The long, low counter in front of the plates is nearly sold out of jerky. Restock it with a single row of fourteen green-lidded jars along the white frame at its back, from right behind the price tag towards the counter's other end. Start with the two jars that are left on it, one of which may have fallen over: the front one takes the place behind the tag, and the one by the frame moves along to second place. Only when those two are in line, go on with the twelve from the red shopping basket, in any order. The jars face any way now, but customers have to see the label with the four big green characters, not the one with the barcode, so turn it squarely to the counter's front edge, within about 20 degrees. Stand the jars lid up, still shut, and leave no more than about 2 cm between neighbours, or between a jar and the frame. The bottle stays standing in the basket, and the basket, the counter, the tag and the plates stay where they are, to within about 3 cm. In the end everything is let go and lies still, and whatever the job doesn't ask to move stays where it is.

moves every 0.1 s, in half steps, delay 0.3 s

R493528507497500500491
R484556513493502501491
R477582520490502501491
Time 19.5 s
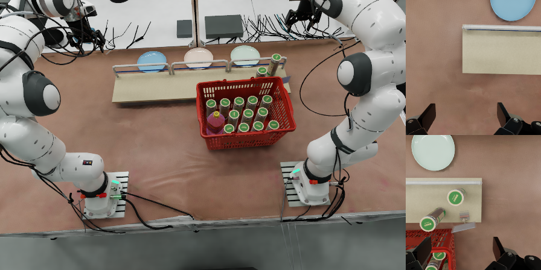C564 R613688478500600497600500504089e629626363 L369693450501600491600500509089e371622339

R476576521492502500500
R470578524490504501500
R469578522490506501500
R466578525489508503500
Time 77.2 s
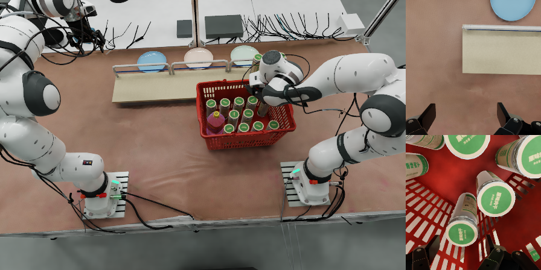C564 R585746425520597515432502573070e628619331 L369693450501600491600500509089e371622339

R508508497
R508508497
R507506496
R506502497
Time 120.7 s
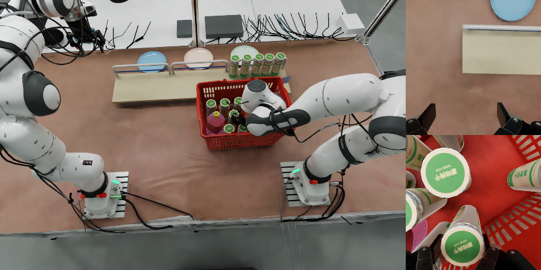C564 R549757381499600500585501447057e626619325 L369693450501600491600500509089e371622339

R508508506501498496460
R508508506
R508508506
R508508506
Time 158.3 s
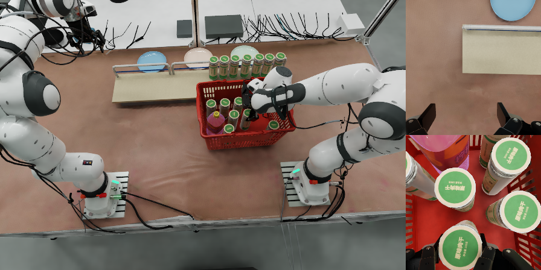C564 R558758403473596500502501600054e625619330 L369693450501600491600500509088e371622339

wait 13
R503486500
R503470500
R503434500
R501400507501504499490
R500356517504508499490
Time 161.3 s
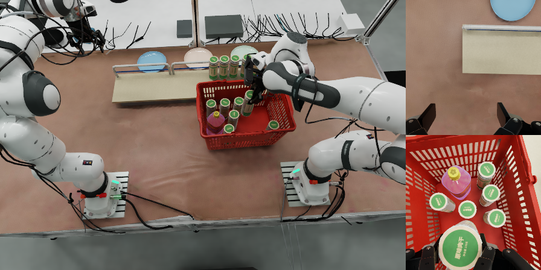C564 R552712401472596502509501600054e635624303 L369693450501600491600500509088e371622339

R418440601499514496490
R415440601499514496490
R436450589499512496490
R436454592500514497490
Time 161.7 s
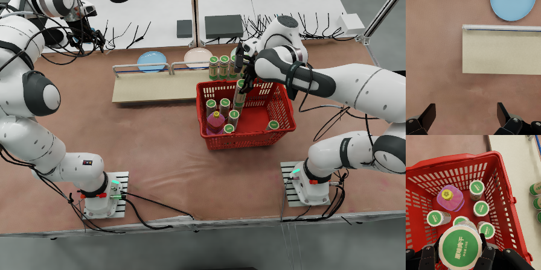C564 R542701407472596503514501599054e631622310 L369693450501600491600500509088e371622339

R436454594501514496490
R427452600503516497490
R436456592503514497490
R433462597501514499490
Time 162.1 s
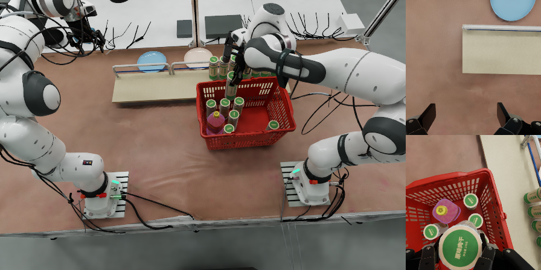C564 R532697414472596503516502599054e626620321 L369693450501600491600500509088e371622339

R432466604501514499490
R427466611501516499490
R440470599501514499490
R436476603500514500490
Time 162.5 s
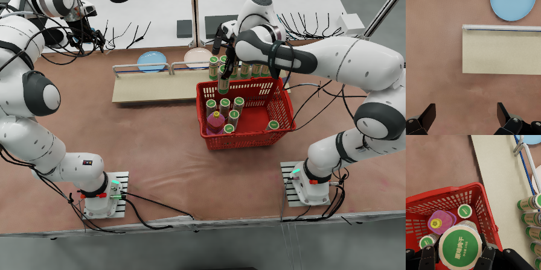C564 R523693420473596504519501598054e623619330 L369693450501600491600500509088e371622339

R434480607503514500490
R427482614503516500490
R436486603503514500490
R433496606501516501490
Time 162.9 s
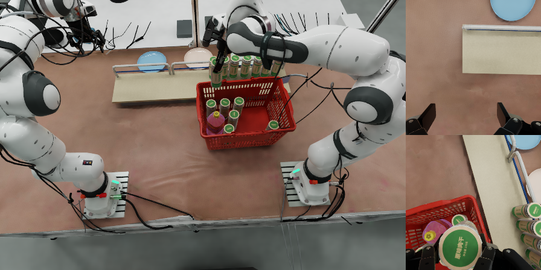C564 R514691428474596504522502597054e618621344 L369693450501600491600500509088e371622339

R433504614501516501490
R430510620503518500490
R443508607503516500490
R447522611503516500490
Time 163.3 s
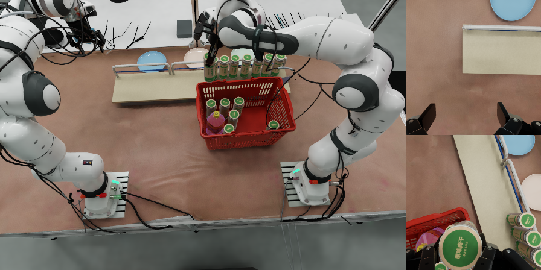C564 R507690436474596505525502597054e615625355 L369693450501600491600500509088e371622339

R453532617503518500490
R454542624504518499490
R461536612504518499490
R466548610504518499490
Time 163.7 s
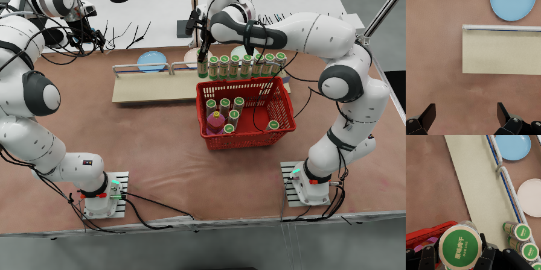C564 R498693445474596505527503596054e608632367 L369693450501600491600500509088e371622339

R474558610506518500490
R478568614507520499490
R484558603507518499490
R488566602508520500490
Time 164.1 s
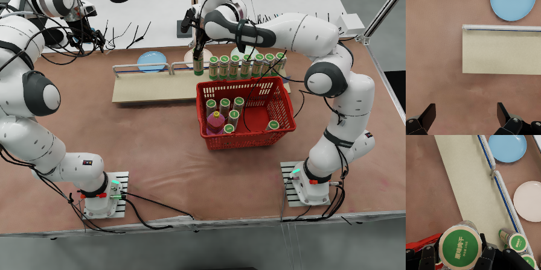C564 R492699454474596505530504595054e602640376 L369693450501600491600500509088e371622339

R491572599510520499490
R497582602510520499490
R500568591510518499490
R504574589510518499490
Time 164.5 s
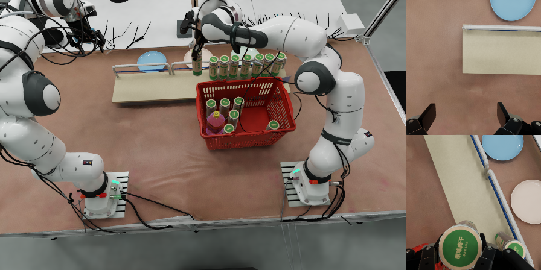C564 R491708462474596504533505594054e599646381 L369693450501600491600500509088e371622339

R511578588510518499490
R515586589511518497490
R515572581511516497490
R519576576511516497490
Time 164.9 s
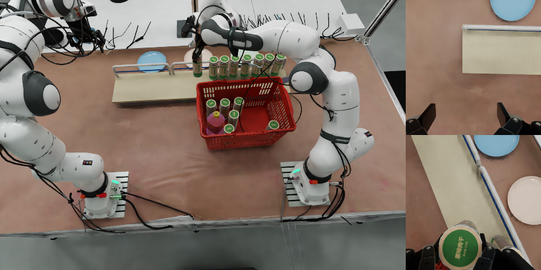C564 R491717467474596505536505593054e597651385 L369693450501600491600500509088e371622339

R522574571511516497490
R525572568511514497490
R527568564508514497490
R527560561508512497490
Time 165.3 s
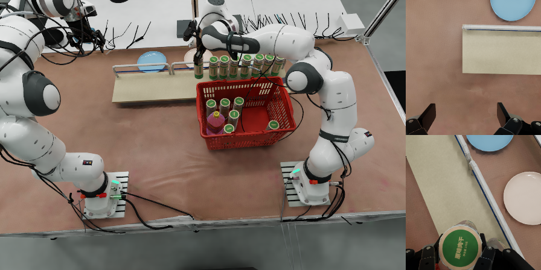C564 R492728473474596506539505592054e596655388 L369693450501600491600500509088e371622339

R525550557508512497490
R522542554510510496490
R520536551510510496490
R518534550511508497490
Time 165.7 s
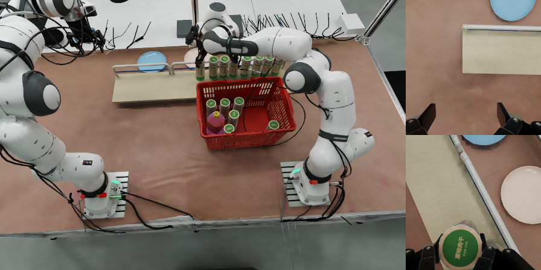C564 R494736476474596506541505591054e596658390 L369693450501600491600500509088e371622339

R517530548511508497490
R520530548511508497490
R520530548510508496490
R520528548510508496490
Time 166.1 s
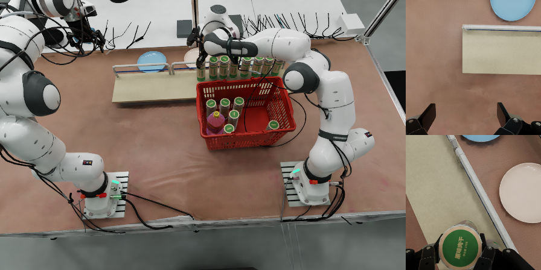C564 R495739477474596506542505591054e596659391 L369693450501600491600500509088e371622339

R518528547510508496490
R515524547510508496490
R515522547511508497490
R514520545511506497490
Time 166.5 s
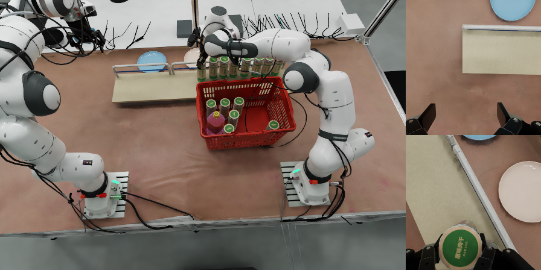C564 R496741478474596507542505590054e597659391 L369693450501600491600500509088e371622339

R514518545511506497490
R515518544510506496490
R515518544508506497490
R513516538507508499490
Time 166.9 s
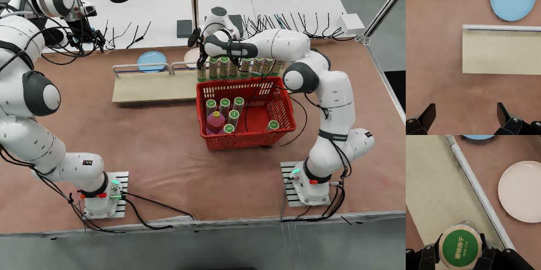C564 R496742478474596507543505590054e597660391 L369693450501600491600500509088e371622339

R506512528504506499490
R500504517
R496498507
R494498500
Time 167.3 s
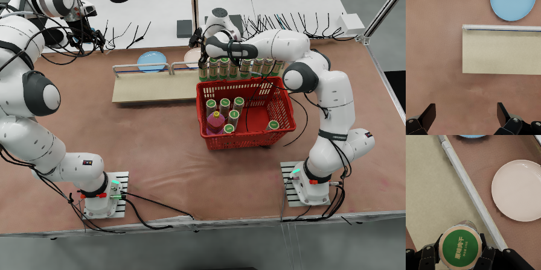C564 R498744482475596510544502590054e597660392 L369693450501600491600500509088e371622339

R494498494
R496498493
R499498493
R501498496
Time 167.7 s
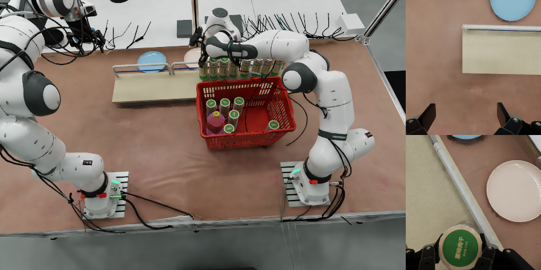C564 R498744485475596512545501589054e597662393 L369693450501600491600500509088e371622339

hold
R504498501
hold
hold
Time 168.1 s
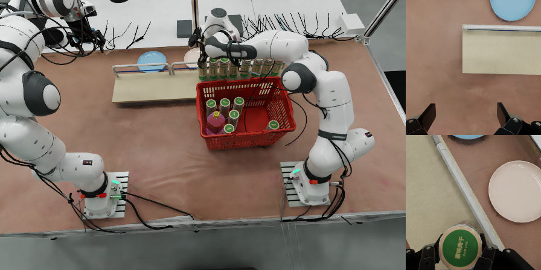C564 R497744484476596511545501589054e596662393 L369693450501600491600500509088e371622339

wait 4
R501500499500500500517
R501500499500500500517
R501500499500500500517
R501500499500500500514
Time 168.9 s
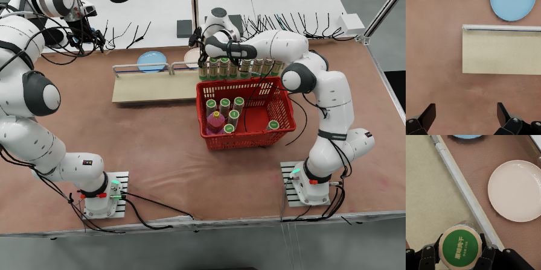C564 R498744484476596511545501589054e596662393 L369693450501600491600500509088e371622339

hold
hold
hold
hold
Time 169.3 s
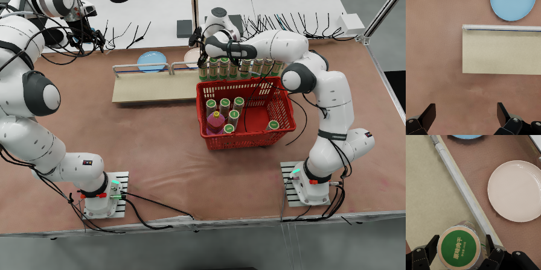C564 R498744484476596512545501589070e596662393 L369693450501600491600500509088e371622339

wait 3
R500476497
R500452497
R507420490497502497500
R514392480494502494500
R531382458490504493500
R543384438486506491500
R551408424484508490500
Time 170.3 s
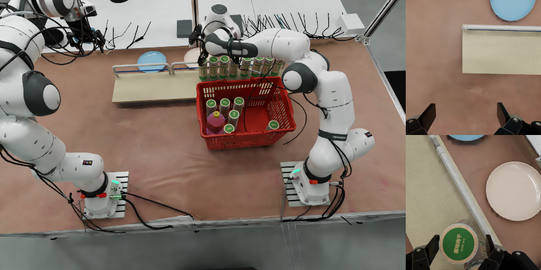C564 R498740484477597512545500589070e596661392 L369693450501600491600500509088e371622339

R557434415483508491500
R561454411483506491500
R548476427484504496500
R551482424484504496500
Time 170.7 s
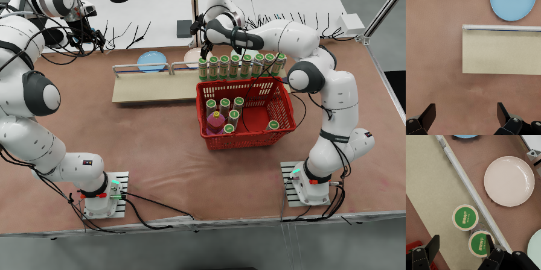C564 R505722478484598509548500588070e599653387 L369693450501600491600500509088e371622339

R556486420484506496500
R561484411483506494500
R548484424486506497500
R553484420487506496500
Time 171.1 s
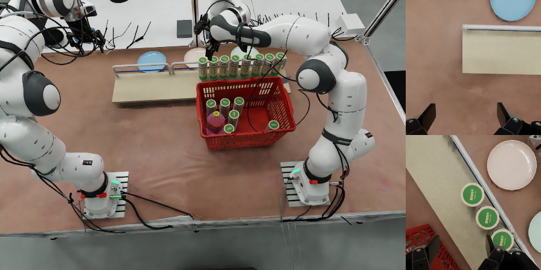C564 R513717470490599505550501587070e603645382 L369693450501600491600500509088e371622339

R554486415487506496500
R561490408486506494500
R550492422489506497500
R553492420487506496500
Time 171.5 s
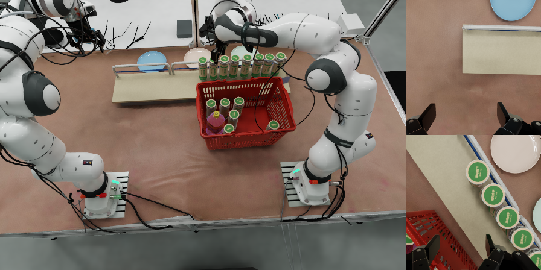C564 R521715462495600500553503585070e607638376 L369693450501600491600500509088e371622339

R556494417487506496500
R561496408486506494500
R548496424489506497500
R550498422490506496500
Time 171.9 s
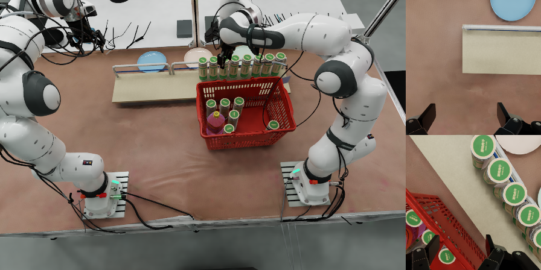C564 R528714454499600497554503584070e610633371 L369693450501600491600500509088e371622339

R553498420490508496500
R558502411489508494500
R546500427489506497500
R547500425490506496500
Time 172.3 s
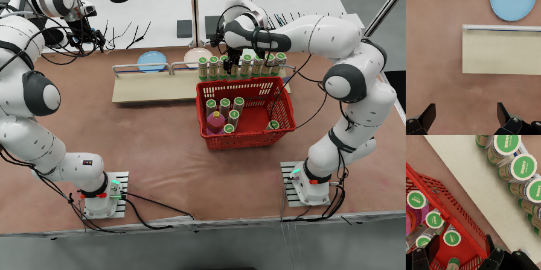C564 R537714444505600492557504582070e614628363 L369693450501600491600500509088e371622339

R550502422490506496500
R557506415489508494500
R547504428492506497500
R550506425492508497500
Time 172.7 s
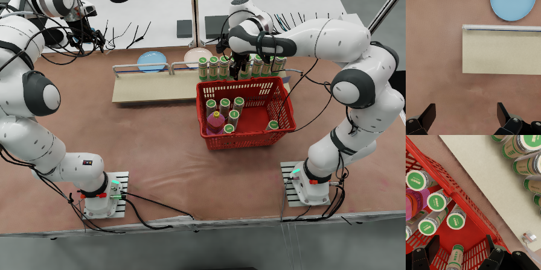C564 R546715435510599488559504581070e617625356 L369693450501600491600500509088e371622339

R551508424490508496500
R558512417489508494500
R546510430492508497500
R547512428492508497500
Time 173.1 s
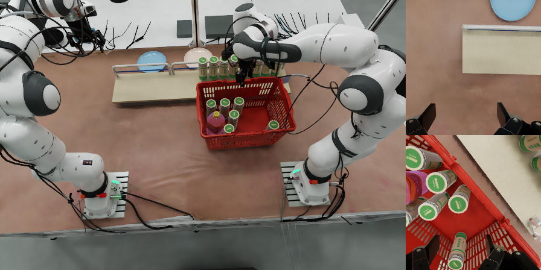C564 R553717427514598485561504580070e619623350 L369693450501600491600500509088e371622339

R550514425492508497500
R556516420490508496500
R543512435492508497500
R544514434493508496500
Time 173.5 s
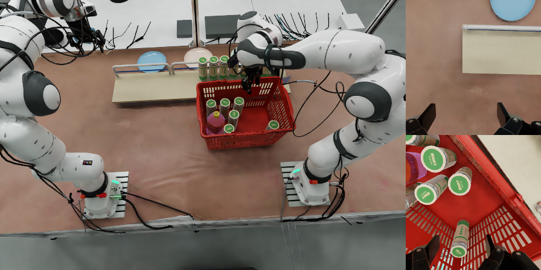C564 R561719418520596481563503578070e621621344 L369693450501600491600500509088e371622339

R546518432493508496500
R551524424492508494500
R541520434493508499500
R541524434493508499500
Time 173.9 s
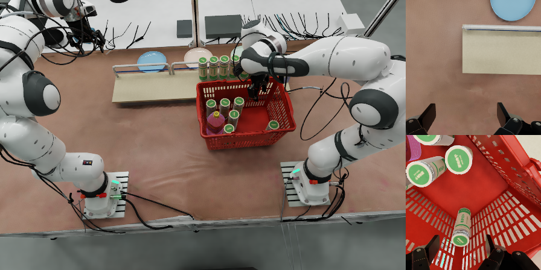C564 R570723408525594476565502576070e623620337 L369693450501600491600500509088e371622339

R541528434494508497500
R546536430493508496500
R534530441494508497500
R529538444496508499500
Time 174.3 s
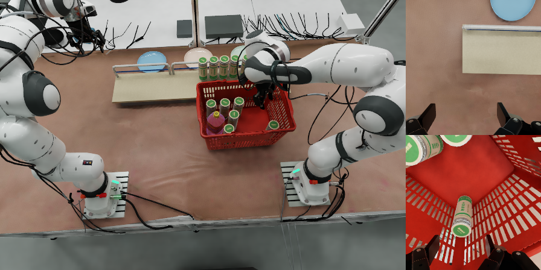C564 R578728399530591472567501575070e624619333 L369693450501600491600500509088e371622339

R521542451496506501500
R519546453497506503500
R514544458499504504500
R506532466500504506500
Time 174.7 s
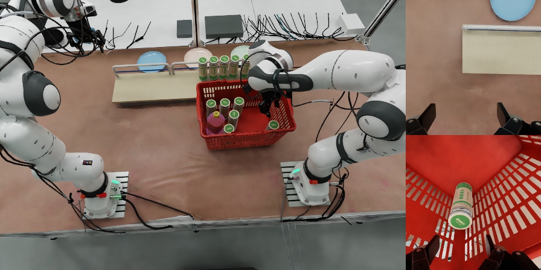C564 R585732393535588469568499573070e625619330 L369693450501600491600500509088e371622339

R499526473503504506500
R490522479503504506500
R487520482501504507500
R486520483501502507500
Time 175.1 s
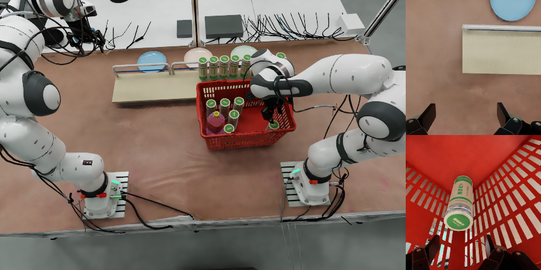C564 R590740388536587466569499572070e625619329 L369693450501600491600500509088e371622339

R486520486501502507500
R485520487501502507500
R483520486501502507500
R482518487500502506500
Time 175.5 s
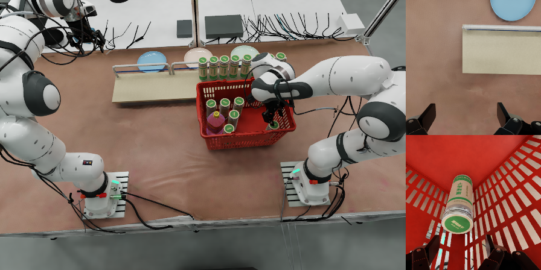C564 R591743386537587466569499572070e625619329 L369693450501600491600500509088e371622339

R480512489500502506500
R479508490500502506500
R479506493500502506500
R477506494500502506500
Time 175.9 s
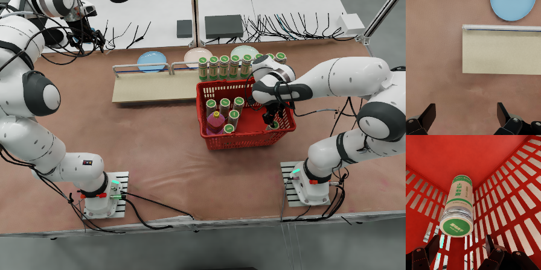C564 R592745385536587467569499572070e625619329 L369693450501600491600500509088e371622339

R479506493500502506500
R482504493500502506500
R486504494
R493502496
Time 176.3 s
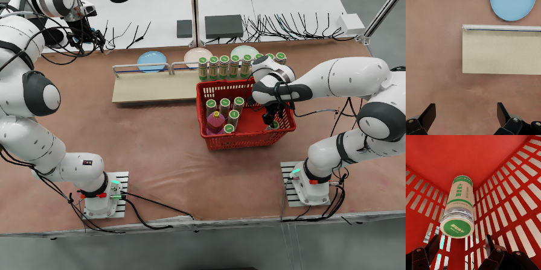C564 R592746385536587467569499572070e625619329 L369693450501600491600500509088e371622339

hold
hold
hold
hold
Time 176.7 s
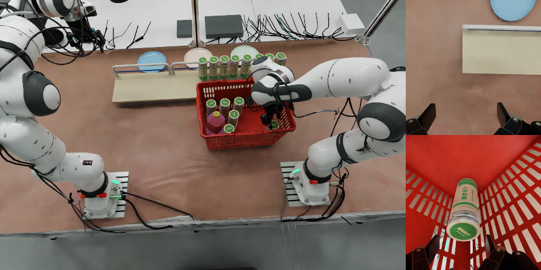C564 R589746384534588466570500571070e625619329 L369693450501600491600500509088e371622339

R501510501
R501522501
R501534501
R501540501
R500540503
R500534503
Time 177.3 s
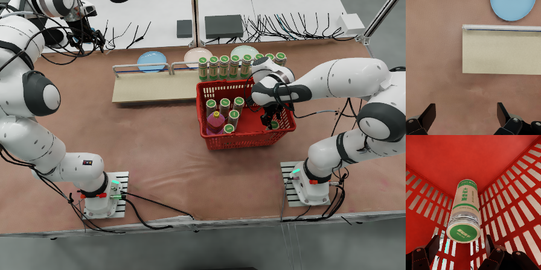C564 R589748384533588467570500571070e625619329 L369693450501600491600500509088e371622339

R500530506
R501526507
R503524508
R504524507
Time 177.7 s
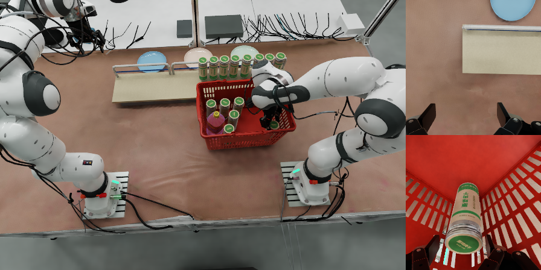C564 R589752384532589467571501571070e624619331 L369693450501600491600500509088e371622339

R507520507
R508516509
R510514507
R510510510501496496460
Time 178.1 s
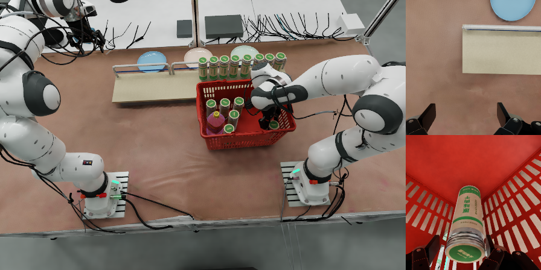C564 R588755383532588466571502570070e623619334 L369693450501600491600500509088e371622339

R510508510501496496460
R510506510500496494460
R510506510500496494460
R510506510500496494460
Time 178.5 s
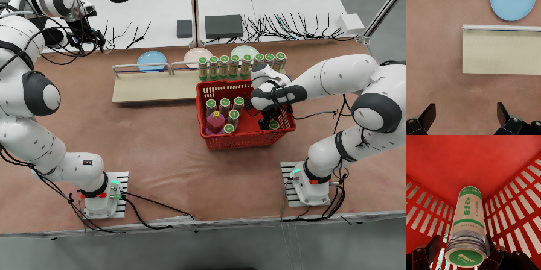C564 R588757383531588465571502570062e623620335 L369693450501600491600500509088e371622339

R510506510500496494460
R508506509
R507504507
R506504506
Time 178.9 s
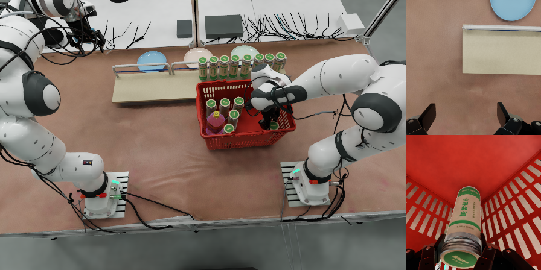C564 R588757383532588466571502571054e623620336 L369693450501600491600500509088e371622339

R506504506
R507504504
R507504504
R507504504
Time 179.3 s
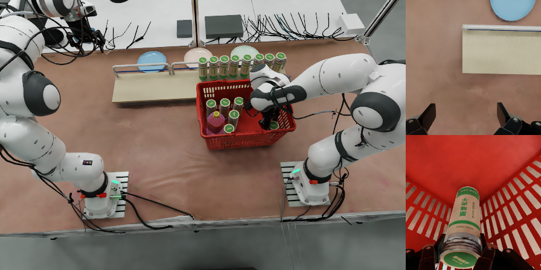C564 R589757384533588466570501571053e623620336 L369693450501600491600500509088e371622339

R507504504
R507504504
R507504504
R507504504
R507504504
R507504504
R507504504
R507504504
R507504504
R507504504
R507488504
R507472504
R506438506
R503404506
R489362514501494501490
R477332520503486503490
R480362514503486506490
R466368514501472507490
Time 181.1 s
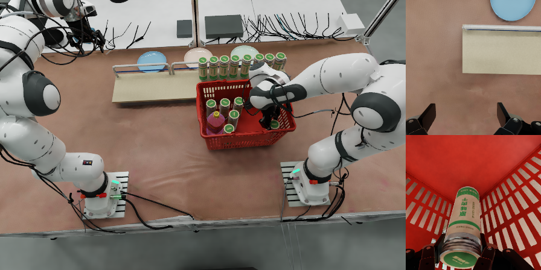C564 R589752384535587465570500571053e623620335 L369693450501600491600500509088e371622339

R453376515499458507490
R440378522497448506490
R431378529497442503490
R422382535497440503490
